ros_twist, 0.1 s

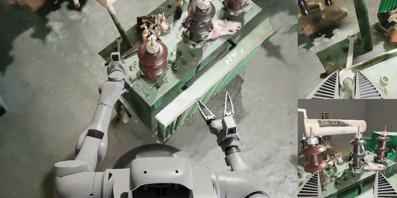R 382 -240 291, 95 18 -24, 18 -98 0, 119. L 683 200 46, 68 9 -73, 11 -99 -2, 35. Camera -22 13 1410, 34 1 -94, -1 -100 -2

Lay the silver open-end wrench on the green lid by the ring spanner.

right_twist: {linear: {x: 0.000, y: 0.000, z: 0.000}, angular: {x: 0.00, y: 0.00, z: 0.00}}
right_gripper: {position: 0.120}
left_twist: {linear: {x: 0.001, y: -0.008, z: -0.003}, angular: {x: -0.04, y: -0.04, z: -0.03}}
left_gripper: {position: 0.050}
